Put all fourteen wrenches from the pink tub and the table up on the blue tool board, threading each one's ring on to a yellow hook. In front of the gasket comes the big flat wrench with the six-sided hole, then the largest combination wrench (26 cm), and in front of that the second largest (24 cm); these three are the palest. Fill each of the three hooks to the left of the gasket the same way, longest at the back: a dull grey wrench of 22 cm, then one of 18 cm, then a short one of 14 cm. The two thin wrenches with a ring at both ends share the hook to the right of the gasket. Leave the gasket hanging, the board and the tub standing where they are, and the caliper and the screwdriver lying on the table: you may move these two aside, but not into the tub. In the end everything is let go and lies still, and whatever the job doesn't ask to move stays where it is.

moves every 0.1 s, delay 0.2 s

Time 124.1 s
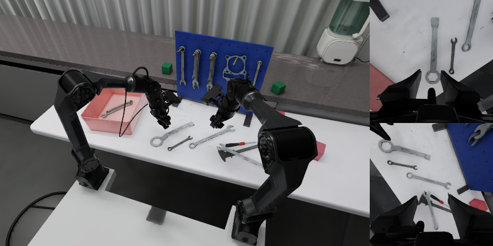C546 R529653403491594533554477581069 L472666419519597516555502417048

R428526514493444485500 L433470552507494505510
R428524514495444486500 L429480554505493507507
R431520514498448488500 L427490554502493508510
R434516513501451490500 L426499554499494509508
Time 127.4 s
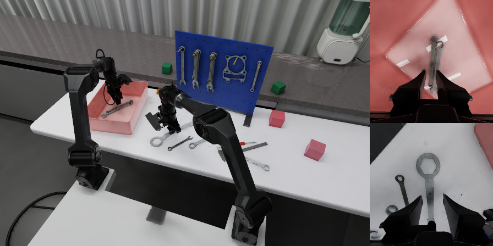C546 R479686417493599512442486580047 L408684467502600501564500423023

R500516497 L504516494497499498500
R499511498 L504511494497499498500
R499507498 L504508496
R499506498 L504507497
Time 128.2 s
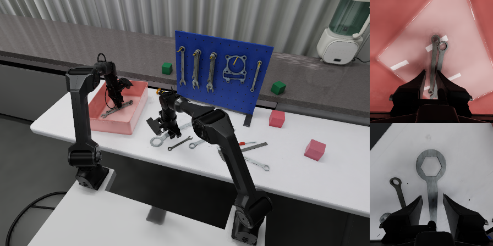C546 R480691417493599511442487580047 L409689466503600500564498423023

L501502498
L501502498
L500502499
L500502499
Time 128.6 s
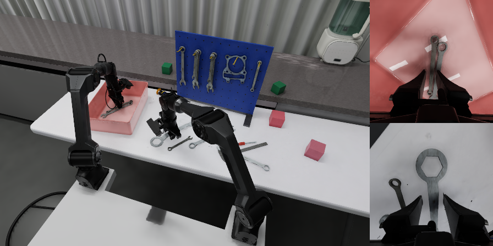C546 R480692417494599511442487581047 L409689466504600500565497424023

L500501499
L500501499
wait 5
R500500500500500499460
R500500500500500499460
R501500500499500499469
R501500499499500499479
R501500499500500499479
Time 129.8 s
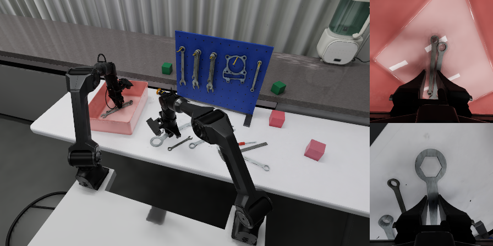C546 R479692417494599511443487581022 L409689466504600500565497424023

R501500499500500500479
R501493499
R501487498
R501472499501506506490
R500458501503511513490
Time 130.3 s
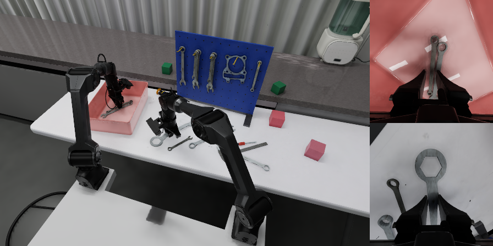C546 R480692417494599511443487581022 L409689466504600500565497424023

R508448503507521521490
R517445505510529528490
R528444508513538533490
R534443510515543536490
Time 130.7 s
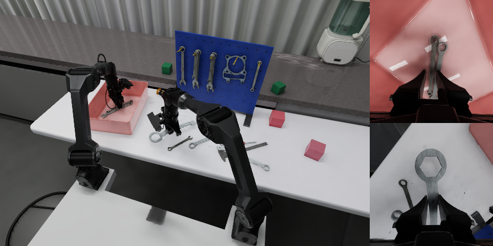C546 R482680415482597516459478588022 L409689466504600500565497424023

R538443511518547538490
R540443513520548539490
R544443514522549538490
R548443516523550538490
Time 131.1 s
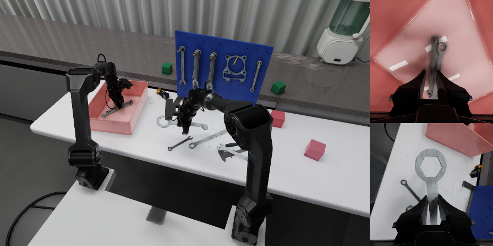C546 R495665414464583542513460591022 L409689466504600500565497424023

R554443518525550538490
R559443520527551537490
R564443522530551536490
R569444523531552534490
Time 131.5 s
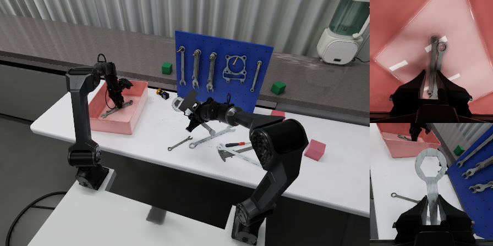C546 R509651413467559574568461562022 L409689466504600500565497424023

R572443526533552532490
R572442526534551529490
R560449529531543523490
R549460531527536516490
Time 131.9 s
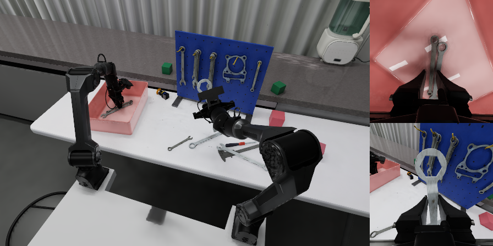C546 R528637419498529596598483507022 L409689466504600500565497424023

R536470533521525507490
R530475533516516501490
R521478523512510498490
R516479514510507496490
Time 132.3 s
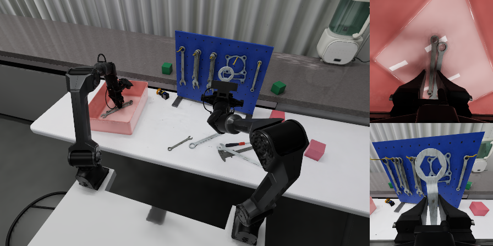C546 R539632428523516596597501477022 L409689466504600500565497424023

R510479508509505495490
R510479506509504494490
R510480505509504494490
R510481505509504495490
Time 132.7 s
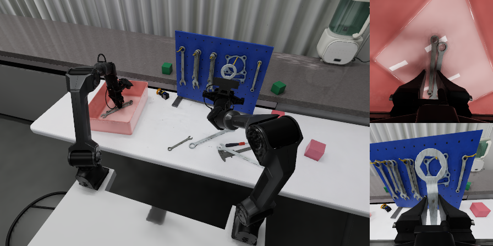C546 R541632430525515596597502475022 L409689466504600500565497424023

R509482504508504495490
R507485502507504497490
R506489501505503498490
R504494500503502499490
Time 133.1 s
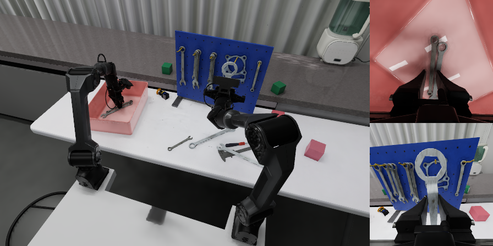C546 R543629432527509596596500473022 L409689466504600500565497424023

R501498500
hold
hold
hold
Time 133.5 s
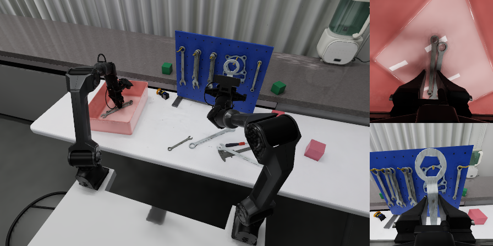C546 R544627432529506595596500471022 L409689466504600500565497424023

hold
R503501508500501500490
R507501517500503500490
R509501519500504500490
R508501517500503500490
R507504513500503500490
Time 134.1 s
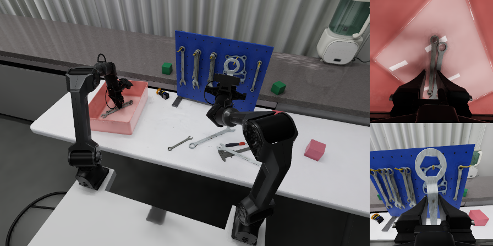C546 R545627436531506595595500469022 L409689466504600500565497424023

R508505513
R509504516500503500490
R510501520501504501490
R510498523502504501490
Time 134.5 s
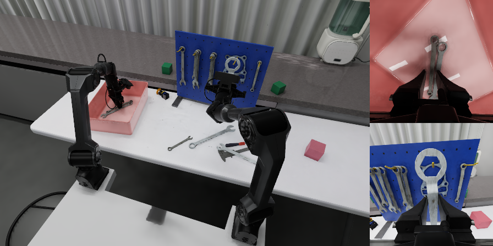C546 R547630441534506594594500466022 L409689466504600500565497424023

R511498524503504501490
R512500521502504501490
R511501518501503501490
R508503512
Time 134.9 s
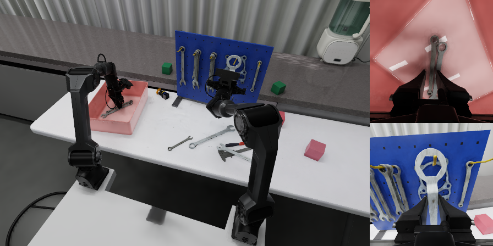C546 R550631450538505592593501462022 L409689466504600500565497424023

R506505507499502500490
R504501502
R502497500
R502497498
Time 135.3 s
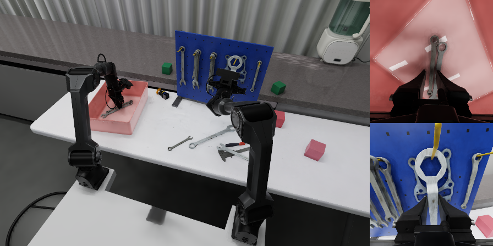C546 R551634453540505592592501460022 L409689466504600500565497424023

R502497498
R502497498
R502497498
R502497498
R501497498
R501498498
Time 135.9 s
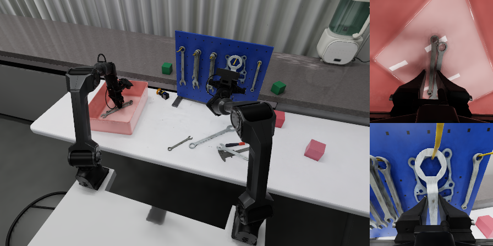C546 R551634453540505591592500460022 L409689466504600500565497424023

R501498499
R500498499
R499498499
R499498499
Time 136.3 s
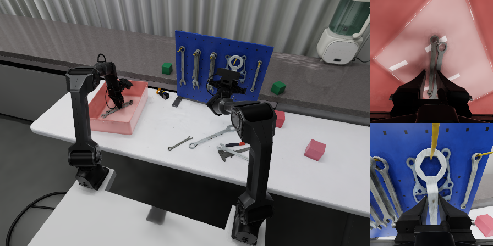C546 R552634453541506591591501459022 L409689466504600500565497424023

hold
hold
hold
hold
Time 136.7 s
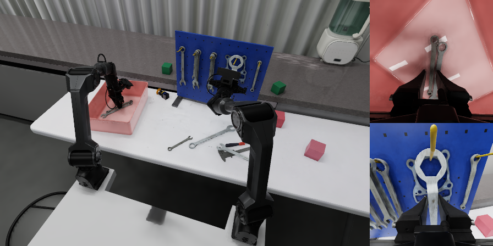C546 R552634453541506591591501459022 L409689466504600500565497424023

R499500500500499500516 L500502500
R499500500501499500516 L500503500
R499500501501499500513 L500502500
R500505501 L500502500
R493510489497499501500 L500502500
R485512477496497501500 L500502500
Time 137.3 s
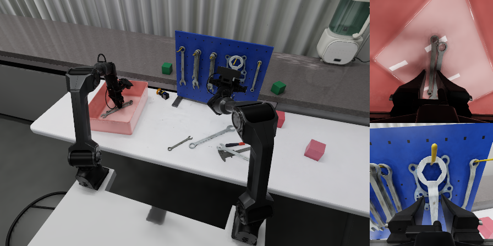C546 R552631453540503592592501460036 L409689466504600500565497424023

R482511460493491503500 L500502500500500500477
R482508448491485506500 L500502500500500500477
R494512438485480510500 L499502502501501501490
R504519433478476513500 L498502502502500501493
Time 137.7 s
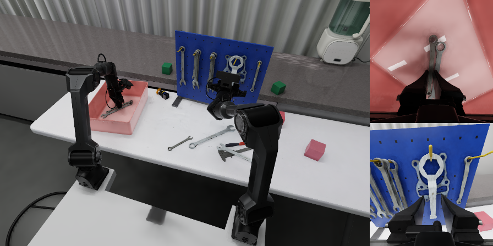C546 R548633441533509594594502467036 L410689465505600498565496424008

R520526432472481513500 L499496500500500501493
R529531432469487512500 L499490497499500501493
R536534433465495509500 L505476496
R540536434462501507500 L511462496501501501493
